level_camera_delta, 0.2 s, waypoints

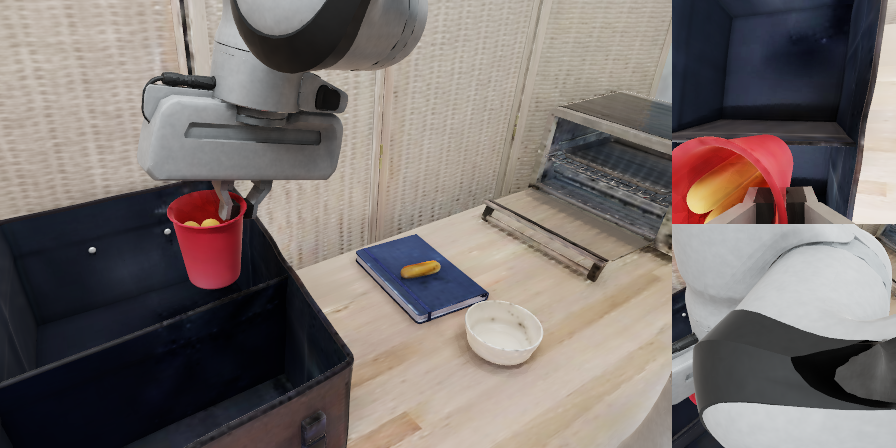R -95 252 466, -20 97 -14, 80 24 55, 6. Camera 556, 1 50 87, 100 -2 0

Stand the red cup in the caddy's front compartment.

R482500471500500500494
